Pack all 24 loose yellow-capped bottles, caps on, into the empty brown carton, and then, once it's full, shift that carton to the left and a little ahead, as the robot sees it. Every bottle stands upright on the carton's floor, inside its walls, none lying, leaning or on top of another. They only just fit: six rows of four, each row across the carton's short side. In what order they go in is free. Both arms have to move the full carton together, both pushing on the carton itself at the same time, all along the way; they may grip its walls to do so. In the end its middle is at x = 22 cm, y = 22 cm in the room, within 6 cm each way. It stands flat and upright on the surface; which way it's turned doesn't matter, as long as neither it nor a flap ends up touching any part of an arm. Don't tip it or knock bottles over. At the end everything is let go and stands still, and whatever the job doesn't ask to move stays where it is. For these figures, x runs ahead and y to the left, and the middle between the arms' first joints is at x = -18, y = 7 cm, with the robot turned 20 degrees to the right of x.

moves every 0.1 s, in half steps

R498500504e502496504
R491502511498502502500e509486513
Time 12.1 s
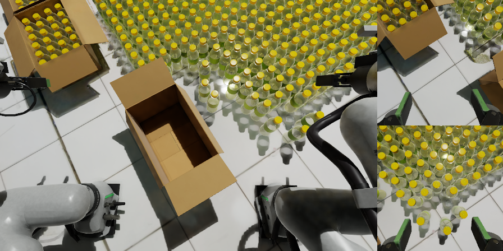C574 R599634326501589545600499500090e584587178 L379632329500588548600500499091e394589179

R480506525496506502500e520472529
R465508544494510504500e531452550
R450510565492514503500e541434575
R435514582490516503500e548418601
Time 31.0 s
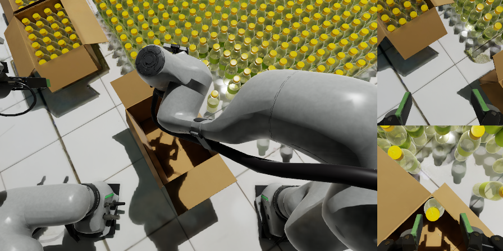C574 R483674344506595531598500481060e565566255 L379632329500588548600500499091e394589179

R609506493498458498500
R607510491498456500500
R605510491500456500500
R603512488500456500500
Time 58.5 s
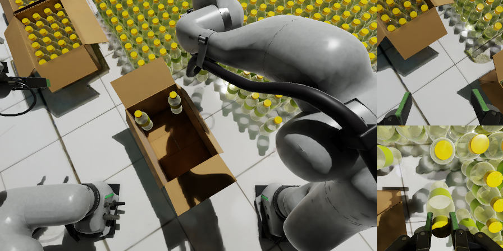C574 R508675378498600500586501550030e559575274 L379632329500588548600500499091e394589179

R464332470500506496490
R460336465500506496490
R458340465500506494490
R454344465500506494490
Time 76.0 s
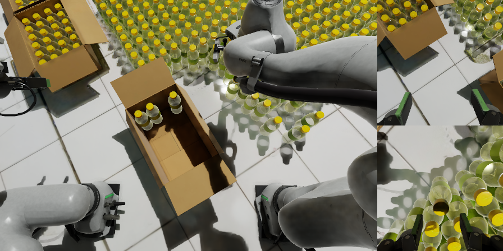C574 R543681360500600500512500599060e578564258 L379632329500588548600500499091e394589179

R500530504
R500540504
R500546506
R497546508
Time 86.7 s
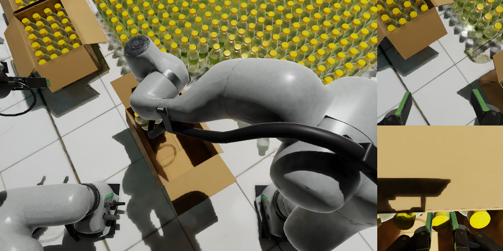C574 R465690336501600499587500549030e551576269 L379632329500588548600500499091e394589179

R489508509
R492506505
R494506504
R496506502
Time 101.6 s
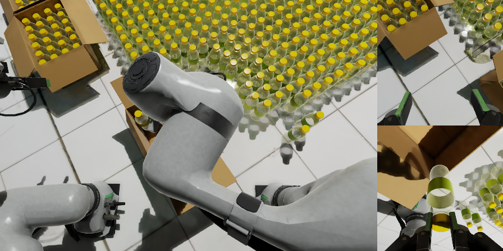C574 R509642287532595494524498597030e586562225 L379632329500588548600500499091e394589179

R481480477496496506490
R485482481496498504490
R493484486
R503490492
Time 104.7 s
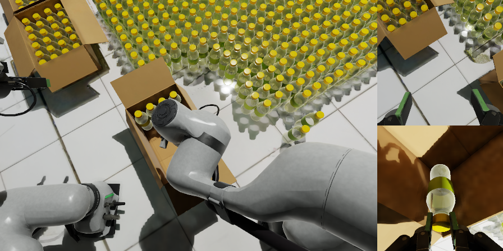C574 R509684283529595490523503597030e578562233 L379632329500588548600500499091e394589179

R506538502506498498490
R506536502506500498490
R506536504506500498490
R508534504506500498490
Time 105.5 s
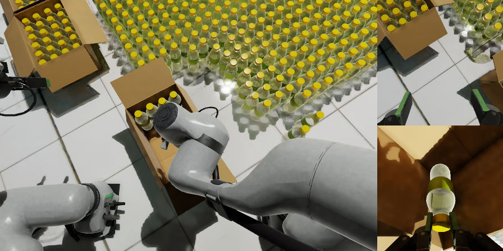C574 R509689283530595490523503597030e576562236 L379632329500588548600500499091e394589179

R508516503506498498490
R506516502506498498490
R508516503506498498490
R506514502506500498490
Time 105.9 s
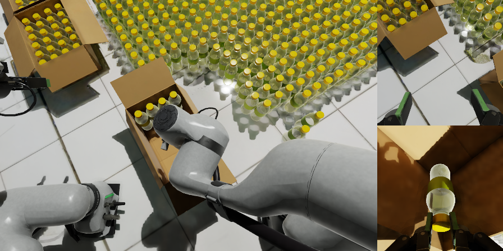C574 R509690283530595492522502597030e576562236 L379632329500588548600500499091e394589179

R504510502
R502506502
R504506502
R504506502
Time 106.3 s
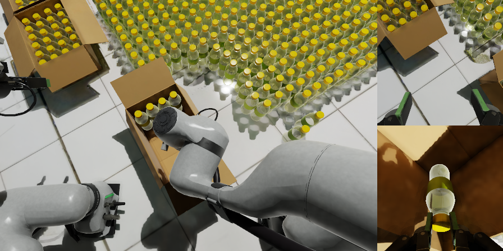C574 R509690283531595493523500597030e575562236 L379632329500588548600500499091e394589179

R504506502
R504506502
R504506502500500500514
R504506502500500500505
R504506502500500500505
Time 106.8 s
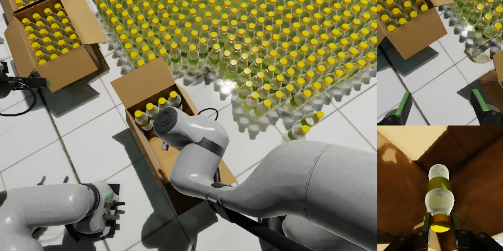C574 R509691283531595493523500597034e575562236 L379632329500588548600500499091e394589179

R502504500
hold
R494496498
R494496498
R494496498
R494496498
R496496500
R496496500
R494478500
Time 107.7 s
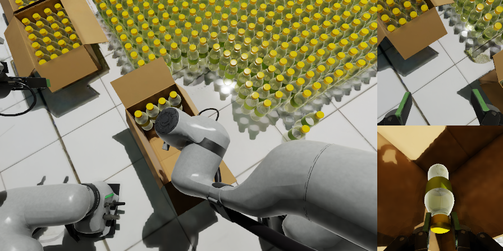C574 R509691283530595493523500597034e576562236 L379632329500588548600500499091e394589179

R492462499
R494432502
R498404502
R517404515498508500500
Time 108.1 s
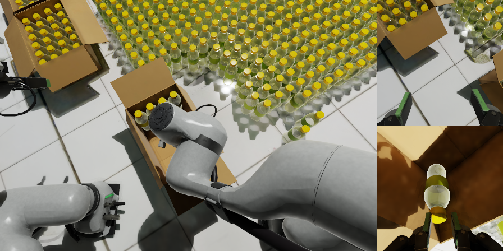C574 R507684285531595494523498597034e577562234 L379632329500588548600500499091e394589179

R536414528498514500500
R557442542496520502519
R571466553494524502519
R577482557494524502516
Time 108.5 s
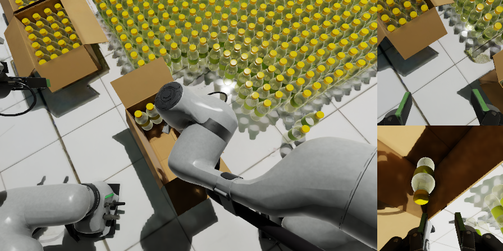C574 R513675293529595492533497594049e581562231 L379632329500588548600500499091e394589179

R578492559492524499507
R580496559494522500500
R582496559494522500500
R582498559496520498500
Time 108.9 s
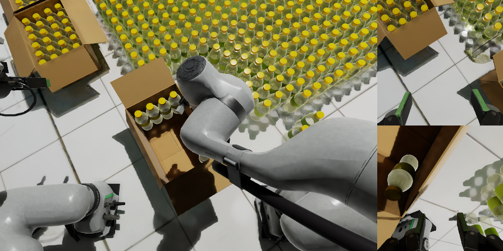C574 R523674303527596487547499588052e581562232 L379632329500588548600500499091e394589179

R582500559496520498500
R580500559496520498500
R578502561494520500500
R574502565494520500500
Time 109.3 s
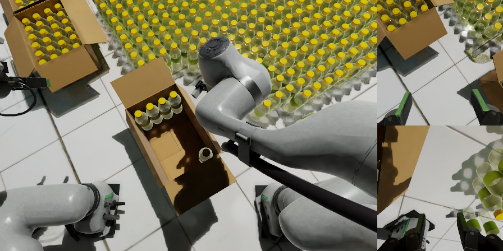C574 R534674313525596484557498582052e582561234 L379632329500588548600500499091e394589179

R572502569494520500500
R570504571496520500500
R568506572496520500500
R568510572496520500500
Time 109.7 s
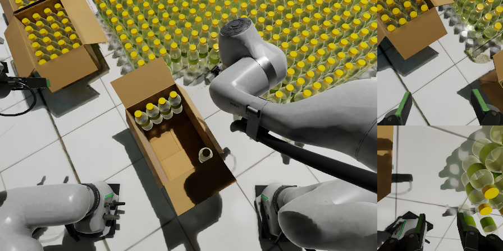C574 R544674323523595481567499574052e581561239 L379632329500588548600500499091e394589179

R567512574496520500500
R564516570496520500500
R556520566496518500500
R545520555496514500500
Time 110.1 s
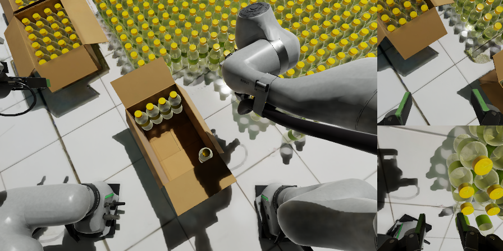C574 R553676332520595477575500566052e581562245 L379632329500588548600500499091e394589179

R537520546498514500500
R530518538498512500500
R526516532498512500500
R522512527500512498500
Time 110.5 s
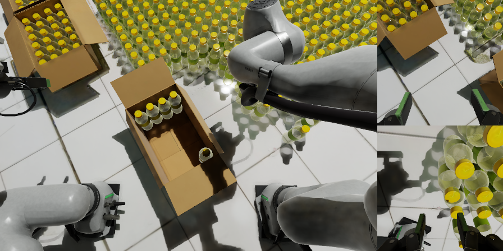C574 R557678337519595475579500561052e580563250 L379632329500588548600500499091e394589179

R519514523500510498500
R515514519500510500500
R515516517500508500500
R517516517500508500500
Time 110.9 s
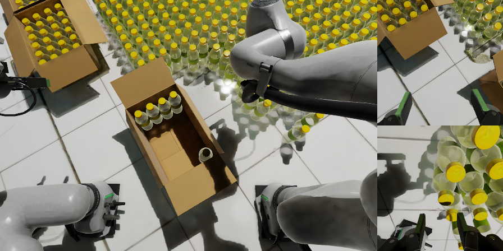C574 R559679339518595475581500558052e580563253 L379632329500588548600500499091e394589179

R513514515500508500500
R511512513498506500500
R507508508
R506506506
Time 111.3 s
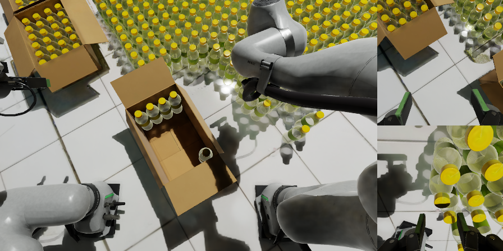C574 R560680340518595475583500556052e580563254 L379632329500588548600500499091e394589179

R504506504
R504504502
R504504502
hold
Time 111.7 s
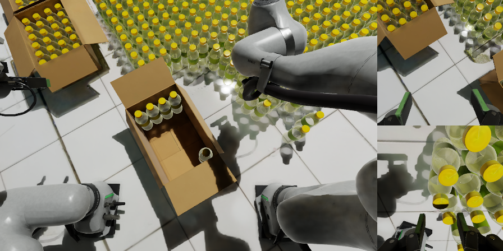C574 R561681341517595474583500556052e580563255 L379632329500588548600500499091e394589179

hold
hold
hold
R498498498
R498498498
R498498496
R498500496
R498500496
R498500496
R498500496
R498500496
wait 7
R498514498
R498528500
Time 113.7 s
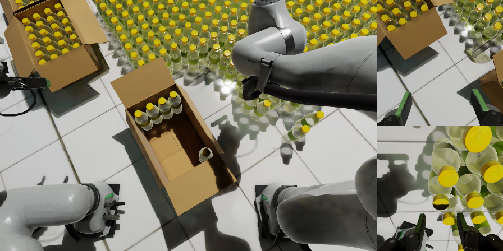C574 R561682341517595473583500555052e579564256 L379632329500588548600500499091e394589179

R498538502
R498544506
R497544510
R497540510
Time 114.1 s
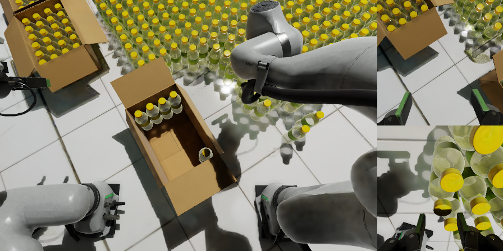C574 R561686340518594472583501556052e579564258 L379632329500588548600500499091e394589179

R497536512
R497534510
R497530510
R499528510
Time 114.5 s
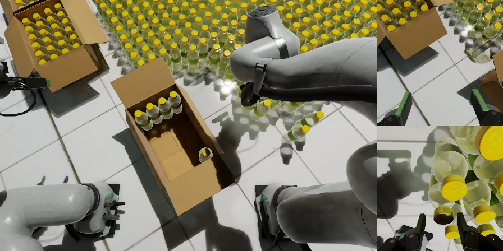C574 R561690340517594472583501556052e578565259 L379632329500588548600500499091e394589179

R499522510
R499516510
R499512510506500500460
R499510512506500500460
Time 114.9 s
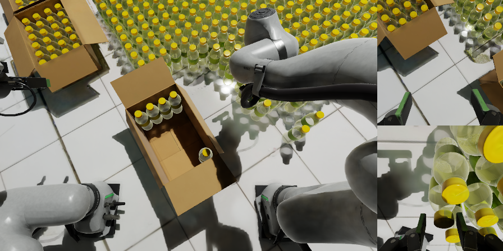C574 R561691340517594472583501556045e578565260 L379632329500588548600500499091e394589179

R499508510506500500460
R501506508504500500460
R502504506502500498468
R502504504502500498470
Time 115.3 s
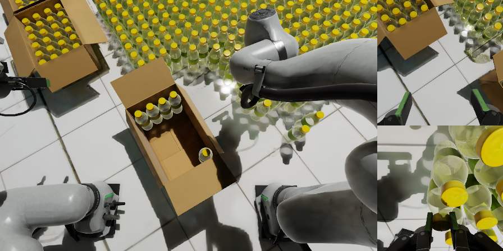C574 R560692340517595473583501555030e578565260 L379632329500588548600500499091e394589179

R502504504502500498470
R502504504502500498470
R502504502
R502504502
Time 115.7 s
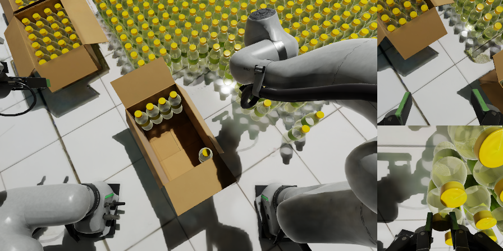C574 R560692341517595474583500555030e578565260 L379632329500588548600500499091e394589179

R502504500
R502504500
R498488496
R495470490
R479442479500504500490
R468414466500510500490
R451378447498516500490
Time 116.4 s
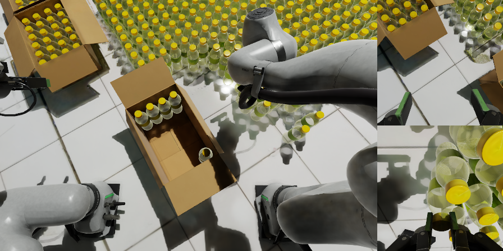C574 R558689339517595474585499553030e578564257 L379632329500588548600500499091e394589179

R436350432498520500490
R448372443498516502490
R444370438498516502490
R440368432496518502490
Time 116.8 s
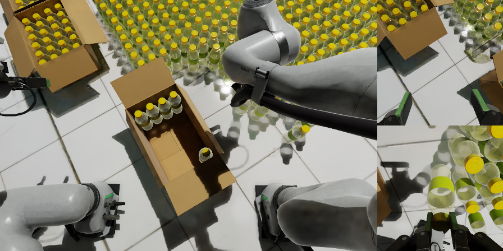C574 R549673332515595474589499545030e580562247 L379632329500588548600500499091e394589179

R433356424496520502490
R448382441496514502490
R446376438496514502490
R444370434496516502490
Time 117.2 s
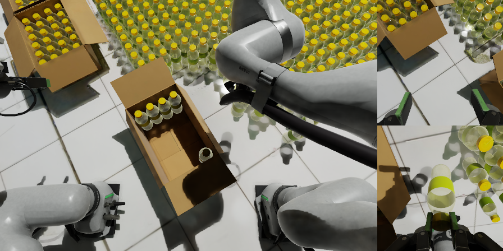C574 R541659325512596473593499538030e582561239 L379632329500588548600500499091e394589179

R435354426494520502490
R448380441496514502490
R442378434496514502490
R437378426496516500490
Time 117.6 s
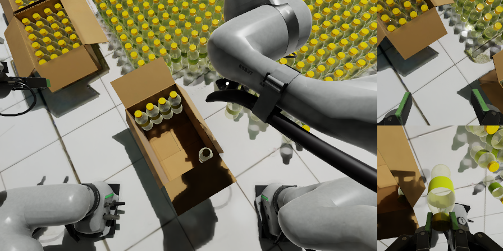C574 R532645318510596473596499530030e584561233 L379632329500588548600500499091e394589179

R431384421494518500490
R431392423494520502490
R433408424494520502490
R437422424494520502490
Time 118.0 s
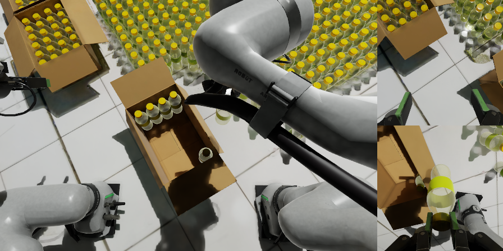C574 R521634309506596472598499519030e584562230 L379632329500588548600500499091e394589179

R435436422494520500490
R431448419494520500490
R429458415494520500490
R429468415494520500490
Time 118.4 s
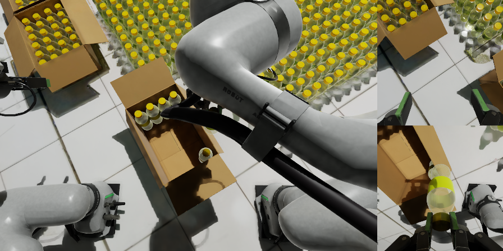C574 R511631300503596471600499508030e584562228 L379632329500588548600500499091e394589179

R431474417496520502490
R431482419498520502490
R429488421498520502490
R431496421498520502490
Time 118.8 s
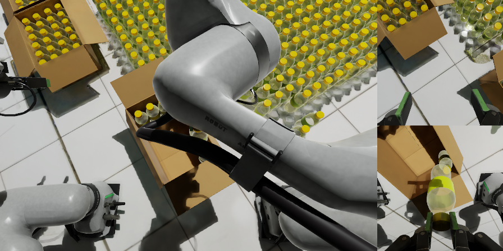C574 R500631290501595470600498497030e583562226 L379632329500588548600500499091e394589179

R431500421498520504490
R431504421500522504490
R433504422500522504490
R435506422500522502490
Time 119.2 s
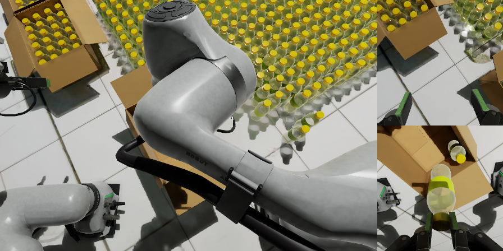C574 R489635280497595470599498486030e582562225 L379632329500588548600500499091e394589179

R439504424498520502490
R444502432498518504490
R454498443498514504490
R461496451498514504490
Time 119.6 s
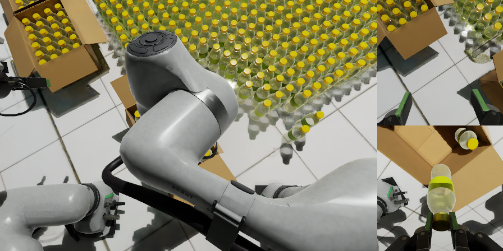C574 R481638272494596471597499477030e582563223 L379632329500588548600500499091e394589179

R469494458498512504490
R472494462498512504490
R476492466498510502490
R482492469496508502490
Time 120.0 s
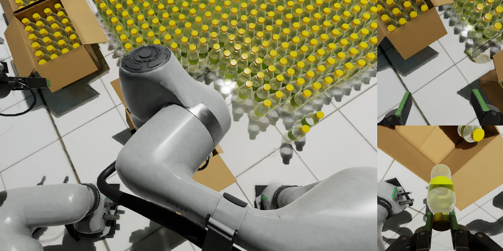C574 R477640269493596472596499471030e581563223 L379632329500588548600500499091e394589179

R484492471496506504490
R484492473496504504490
R484494475496504504490
R486492475
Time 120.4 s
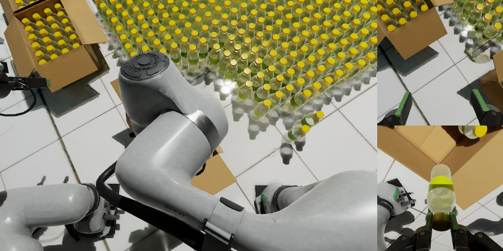C574 R476642268492596472595499468030e581563222 L379632329500588548600500499091e394589179

R487488477
R489486479
R491482481
R491482481
R491480481
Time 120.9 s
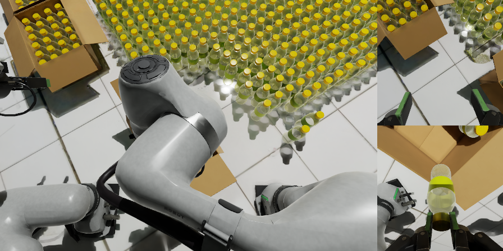C574 R475642267491596472594499467030e581563222 L379632329500588548600500499091e394589179

R491480481
R493482484
R497482490
R500486494
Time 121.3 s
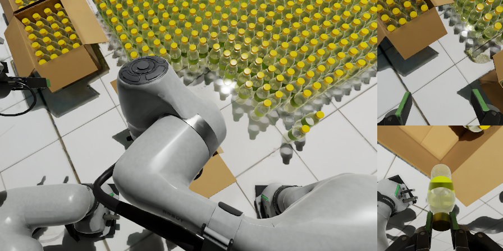C574 R473641265490595471595500467030e581563222 L379632329500588548600500499091e394589179

R504490496
R508494499
R508498501
R506500502
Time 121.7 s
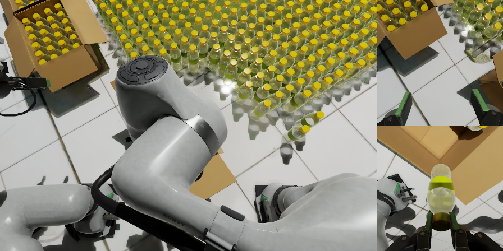C574 R474640265490595470595500468030e582563221 L379632329500588548600500499091e394589179

R504500504
R502500504
hold
hold
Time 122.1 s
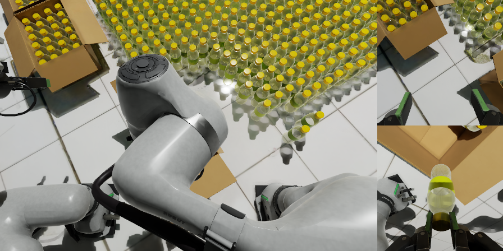C574 R474640265490595470595499468030e581563221 L379632329500588548600500499091e394589179

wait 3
R496514500
R492526499
R492548497
R492570499
R492592497
R492604496
